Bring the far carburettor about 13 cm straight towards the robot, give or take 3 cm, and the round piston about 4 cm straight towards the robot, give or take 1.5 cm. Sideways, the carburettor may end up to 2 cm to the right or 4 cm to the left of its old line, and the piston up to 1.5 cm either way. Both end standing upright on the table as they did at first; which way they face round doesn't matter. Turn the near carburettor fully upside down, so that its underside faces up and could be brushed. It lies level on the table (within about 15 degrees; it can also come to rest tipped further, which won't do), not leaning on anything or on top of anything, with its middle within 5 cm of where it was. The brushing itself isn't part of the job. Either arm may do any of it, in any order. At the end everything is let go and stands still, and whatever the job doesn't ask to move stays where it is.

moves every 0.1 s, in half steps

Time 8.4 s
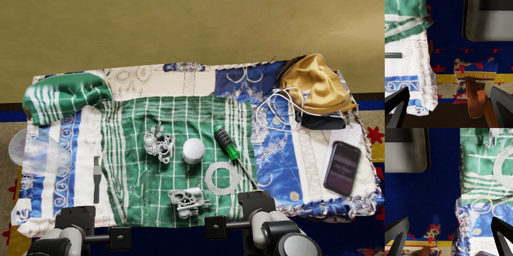C569 R542683261498600500491500600089e602596213 L454683252501600497508497400089e403596198

L510502525500504500500
L520506552502508500500
L539508593502516500500
L551508620504522498500
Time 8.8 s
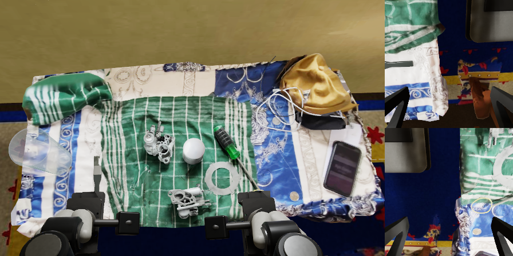C569 R542683261498600500491500600089e602596214 L458686263500600495502495400089e406600207

R477504510500496500500e482494525 L561508633506524498500
R456510521500492500500e468506548 L563510629504524498500e560534589
R417514544502486500500 L563510627502524498500e568532585
R390516556504482500500 L561506631504524498500
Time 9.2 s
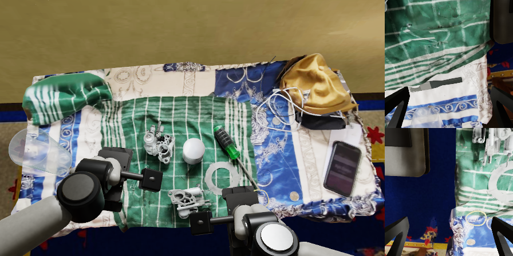C569 R533687266499600499486501599089e595600223 L468689288500600497487497401089e418608223

R382524552502480500500 L561506627504522498500
R384524546500478500500 L560514617502522498500
R397528545500482500500 L558520607502518498500
R401530543500486500500 L557526596502514498500
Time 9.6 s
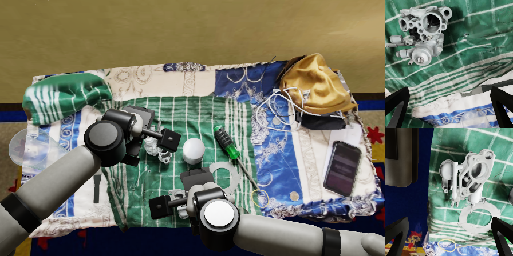C569 R513693276500600500475501597089e581609237 L476691313500600500474500403089e433614236

R426524527500490500500 L544524561500510500500
R451518512500492502500 L535514537498508500500
R478508504 L519506515
R496504504 L506502506
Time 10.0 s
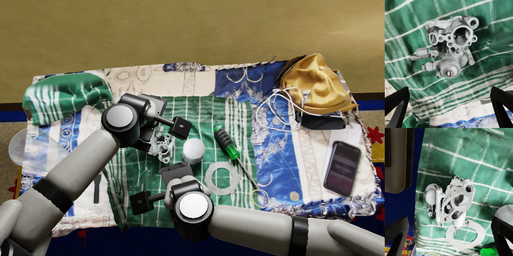C569 R504696279500600500471500596089e573613241 L482693320500600499471499404089e444617241

hold
hold
hold
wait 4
R502514496
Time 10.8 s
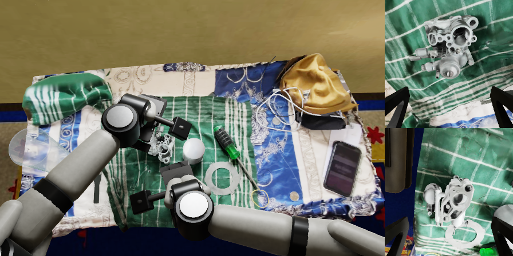C569 R504696279500600500470500596089e573613241 L482693320500600499470499405089e444617241

R503526492498502500500
R501540492
R498546496
R494548498
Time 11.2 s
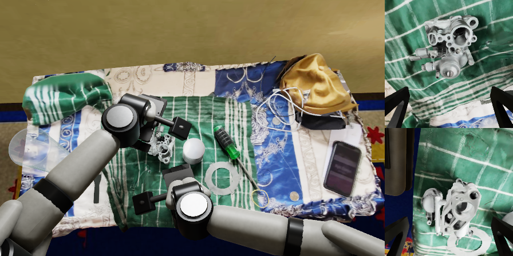C569 R505703278500600498472502596089e573617241 L482693320500600499470499405089e444617241

R496550496
R496544498
R496540498
R496528500
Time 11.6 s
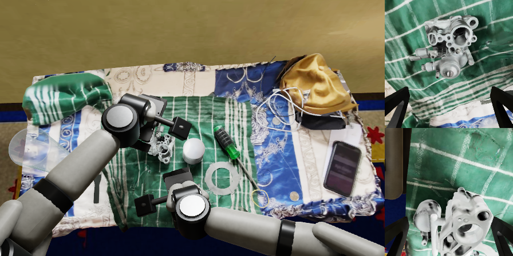C569 R505711278500600498472502596089e571622241 L482693320500600499470499405089e444617241

R496518498
R496508500
R496504500
R496502500
